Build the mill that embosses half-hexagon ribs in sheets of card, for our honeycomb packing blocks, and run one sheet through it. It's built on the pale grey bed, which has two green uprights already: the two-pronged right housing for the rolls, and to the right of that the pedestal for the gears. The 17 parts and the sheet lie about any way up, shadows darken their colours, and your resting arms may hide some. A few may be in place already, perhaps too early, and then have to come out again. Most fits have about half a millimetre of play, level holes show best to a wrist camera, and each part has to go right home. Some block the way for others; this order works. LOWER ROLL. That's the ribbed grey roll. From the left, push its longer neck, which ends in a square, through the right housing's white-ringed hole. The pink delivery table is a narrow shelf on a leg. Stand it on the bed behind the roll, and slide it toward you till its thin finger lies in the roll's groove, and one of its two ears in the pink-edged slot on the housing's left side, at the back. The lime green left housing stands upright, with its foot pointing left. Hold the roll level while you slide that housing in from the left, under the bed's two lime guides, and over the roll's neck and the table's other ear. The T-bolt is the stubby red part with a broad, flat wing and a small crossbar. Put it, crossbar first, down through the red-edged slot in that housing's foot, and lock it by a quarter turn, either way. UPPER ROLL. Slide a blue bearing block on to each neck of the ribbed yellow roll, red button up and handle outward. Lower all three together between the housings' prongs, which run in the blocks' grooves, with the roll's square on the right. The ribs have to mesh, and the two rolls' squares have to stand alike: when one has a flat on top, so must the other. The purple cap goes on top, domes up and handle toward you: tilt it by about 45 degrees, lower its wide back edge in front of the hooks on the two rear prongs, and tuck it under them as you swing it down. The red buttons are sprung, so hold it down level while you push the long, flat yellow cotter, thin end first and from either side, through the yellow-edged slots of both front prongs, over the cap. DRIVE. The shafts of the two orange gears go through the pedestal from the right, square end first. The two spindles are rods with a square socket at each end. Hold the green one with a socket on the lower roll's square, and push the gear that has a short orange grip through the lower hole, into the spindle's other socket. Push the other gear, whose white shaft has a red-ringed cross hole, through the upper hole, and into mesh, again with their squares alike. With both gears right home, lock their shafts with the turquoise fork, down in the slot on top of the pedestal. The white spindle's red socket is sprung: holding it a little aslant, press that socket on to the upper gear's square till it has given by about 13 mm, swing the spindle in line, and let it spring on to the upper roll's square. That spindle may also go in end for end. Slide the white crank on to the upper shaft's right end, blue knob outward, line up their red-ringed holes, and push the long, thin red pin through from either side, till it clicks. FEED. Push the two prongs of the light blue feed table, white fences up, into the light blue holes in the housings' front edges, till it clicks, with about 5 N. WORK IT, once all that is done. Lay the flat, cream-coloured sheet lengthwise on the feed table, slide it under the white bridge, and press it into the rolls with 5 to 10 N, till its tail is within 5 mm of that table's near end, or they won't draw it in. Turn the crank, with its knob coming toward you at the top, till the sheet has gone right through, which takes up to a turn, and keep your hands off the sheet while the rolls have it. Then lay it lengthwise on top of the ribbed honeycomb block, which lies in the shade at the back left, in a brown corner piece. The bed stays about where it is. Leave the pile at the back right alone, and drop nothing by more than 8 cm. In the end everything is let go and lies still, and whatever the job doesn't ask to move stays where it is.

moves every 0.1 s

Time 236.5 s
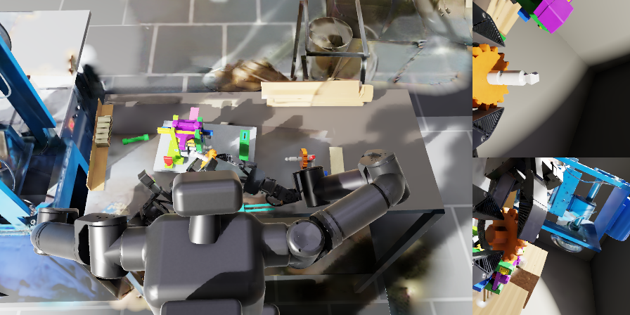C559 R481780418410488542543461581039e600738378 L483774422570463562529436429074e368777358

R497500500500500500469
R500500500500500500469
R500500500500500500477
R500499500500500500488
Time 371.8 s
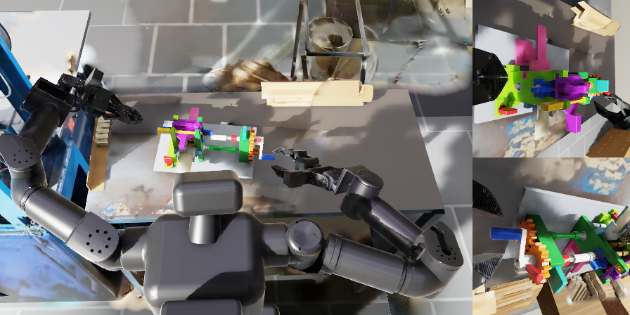C559 R531794430442554561507429570047e612737319 L420781460582557491490499401000e367732381

R492510506
R494507504
R495506504
R496506505
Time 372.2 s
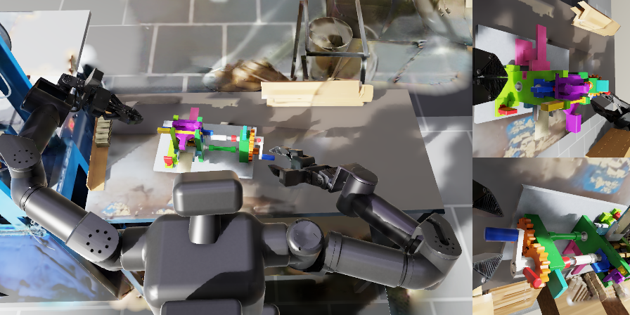C559 R529796432442554560507429570047e613737324 L420781460582557491490499401000e367732381

R495506504
R496506504
R495506504
R495506504
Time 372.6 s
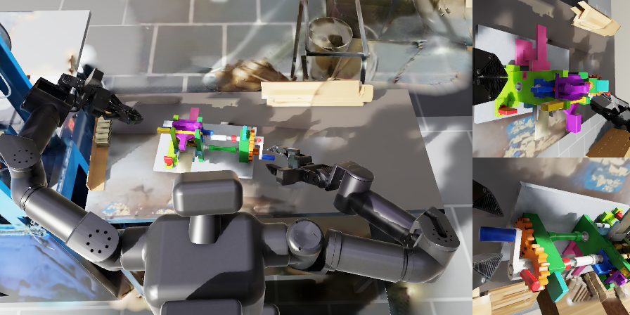C559 R527798434442554560507429570047e613737328 L420781460582557491490499401000e367732381

R496504502
R498503500499500500460
R500502500499500500460
R500501500499500500470
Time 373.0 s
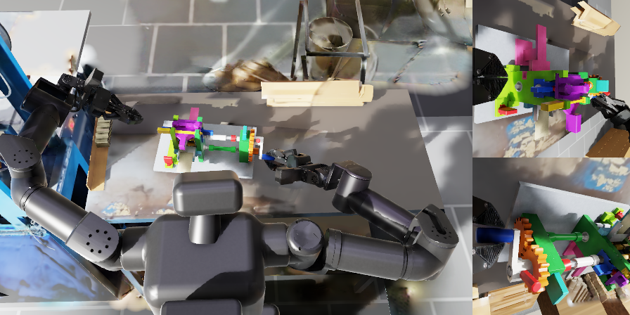C559 R527799434442554560507429571019e614737329 L420781460582557491490499401000e367732381

R500501500500500500489
R499501499500500500489
R499501499500500500489
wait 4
R500503502
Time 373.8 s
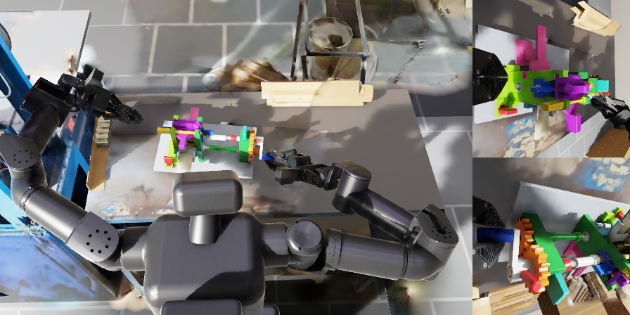C559 R527799435442554561507429570019e614737330 L420781460582557491490499401000e367732381

R500505504
R501507505
R501507506
R501507507
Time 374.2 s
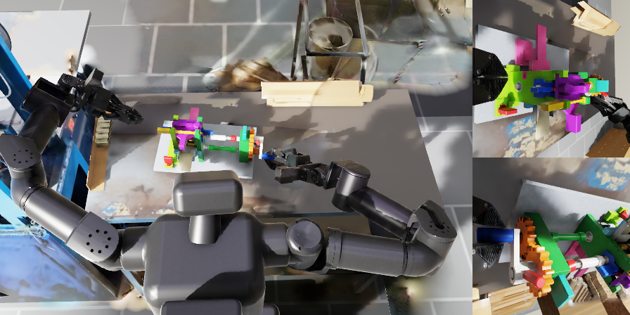C559 R527801437442554560507429570019e614737332 L420781460582557491490499401000e367732381

R501507508
R502507509
R502506509
R502504509
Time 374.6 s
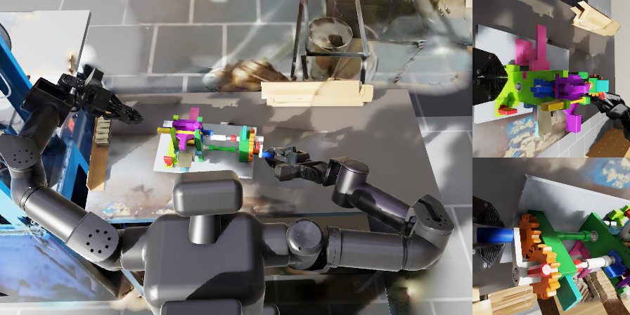C559 R527803440441554560507429570019e614737336 L420781460582557491490499401000e367732381

R502504509
R503503510
R503502511
R503501512
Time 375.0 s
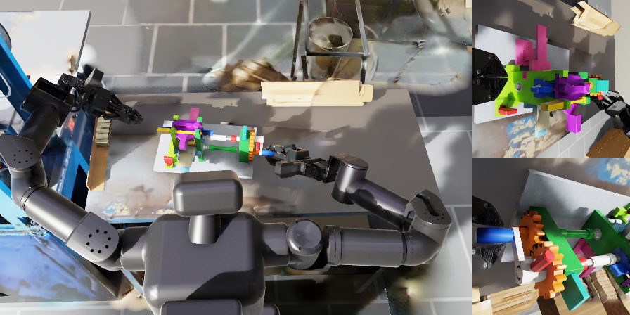C559 R527804443441554560507430571019e614737340 L420781460582557491490499401000e367732381

R504501512
R504499512
R504498513
R504498514
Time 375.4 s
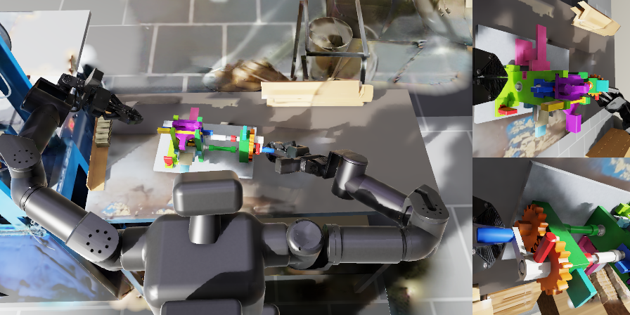C559 R527805446441555559507430571019e613737343 L420781460582557491490499401000e367732381

R504497514
R504495515
R505494515
R505493515
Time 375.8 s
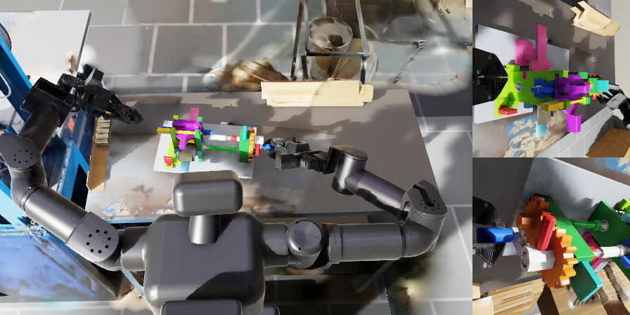C559 R527804449441555559506431572019e613737346 L420781460582557491490499401000e367732381

R505492514
R505490515
R505489515
R505487515
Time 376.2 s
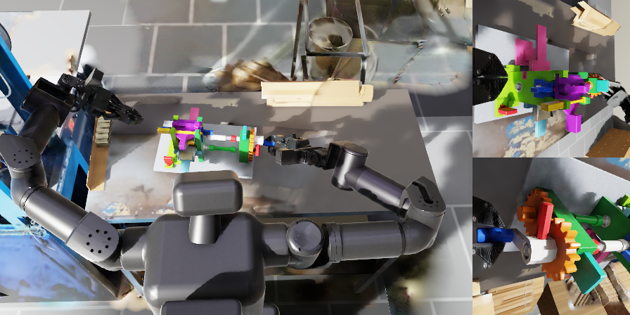C559 R528803452441556558506431572019e613737348 L420781460582557491490499401000e367732381

R505486515
R504485515
R504483515
R504482513
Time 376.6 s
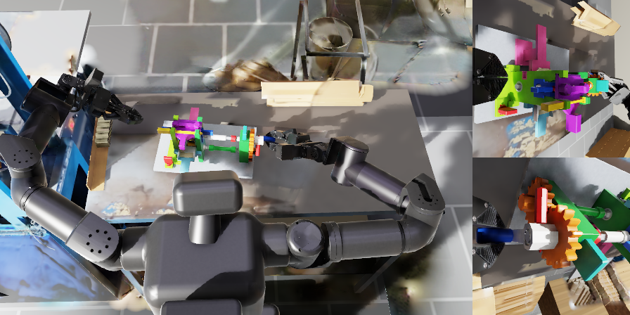C559 R528801455441556558506431572019e612736349 L420781460582557491490499401000e367732381

R503483511
R503481512
R503480511
R502478511503500501490
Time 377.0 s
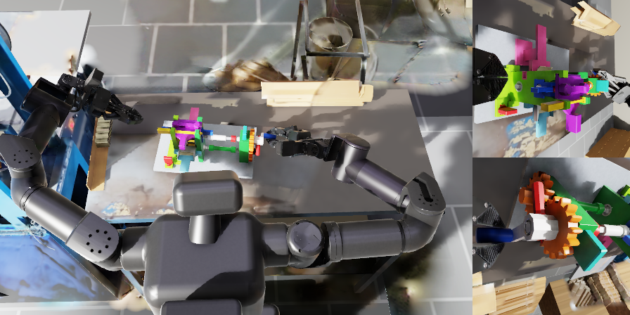C559 R529798456442557558506431573019e612736350 L420781460582557491490499401000e367732381

R501477510503500501490
R501480507
R501482505
R501482503
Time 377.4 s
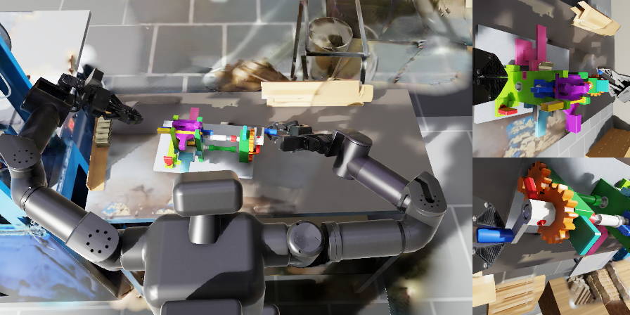C559 R529793458442556558506431572019e612735349 L420781460582557491490499401000e367732381

R500481503
R499480502
R499482500
R499482499
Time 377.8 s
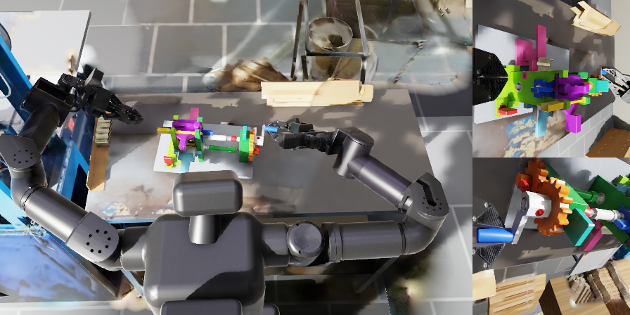C559 R530790457442556559506431572019e613735348 L420781460582557491490499401000e367732381

R498481498
R498479499
R497478499503500501490
R497479498503500501490
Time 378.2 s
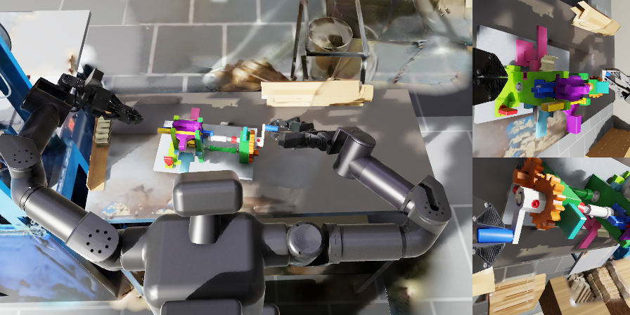C559 R529786456442556559506431572019e613735346 L420781460582557491490499401000e367732381

R498482496
R498485495
R499487495
R499489494
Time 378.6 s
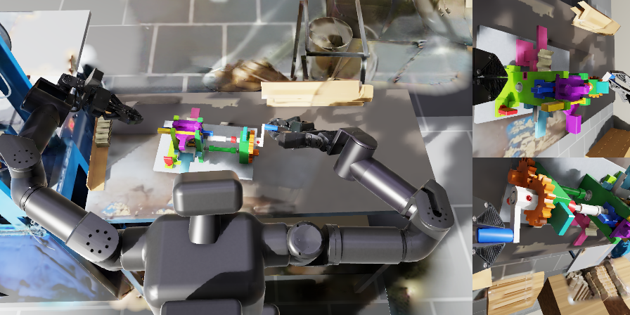C559 R529782453442555559507430571019e613735343 L420781460582557491490499401000e367732381

R499490494
R499491493
R499492492
R499493491
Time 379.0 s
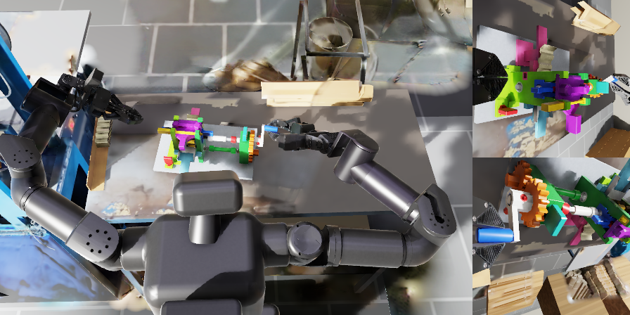C559 R528780450442555560507430571019e614735340 L420781460582557491490499401000e367732381

R500494491
R500495490
R500497491
R500498491
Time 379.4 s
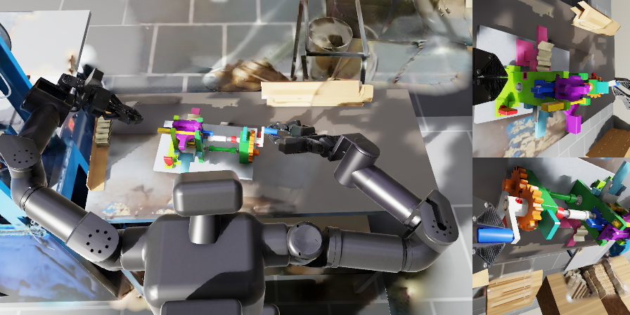C559 R528778447441554560507430571019e614736336 L420781460582557491490499401000e367732381

R500499490
R500500490
R500502490
R500503490
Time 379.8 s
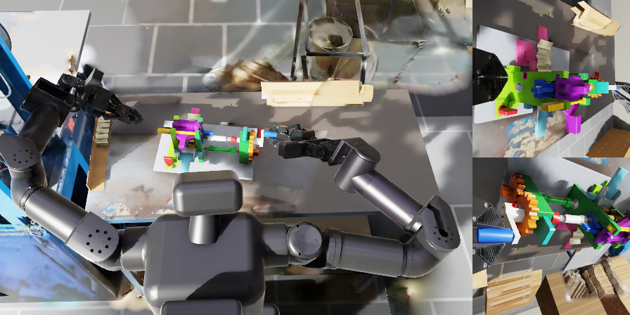C559 R527778443441554560507429570019e614736333 L420781460582557491490499401000e367732381

R500504490
R501506490
R501507490
R501508490
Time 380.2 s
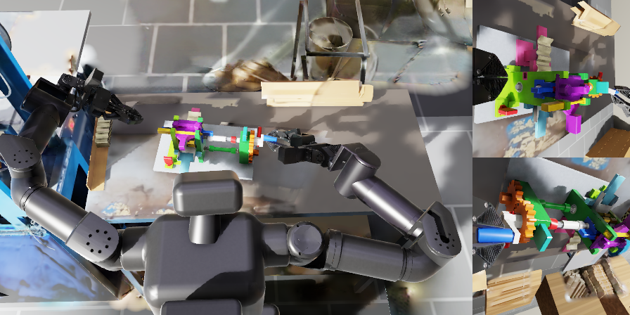C559 R527779439441554560507429570019e614737329 L420781460582557491490499401000e367732381

R500509491e499507491
R500510491e499507491
R500510490
R500513490
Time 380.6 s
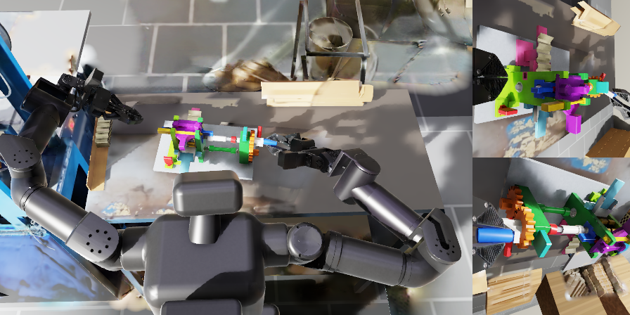C559 R527780437441553561507428569019e613739326 L420781460582557491490499401000e367732381

R500514491
R500515491
R499516490
R499517491497499500490
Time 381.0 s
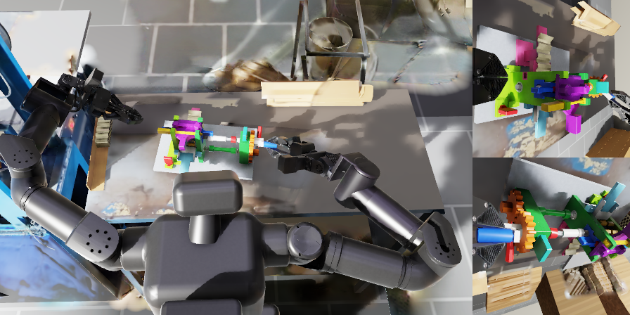C559 R527782436442552562507427568019e613739324 L420781460582557491490499401000e367732381

R499518491496499500490
R500500500500500500490
R500500500
hold
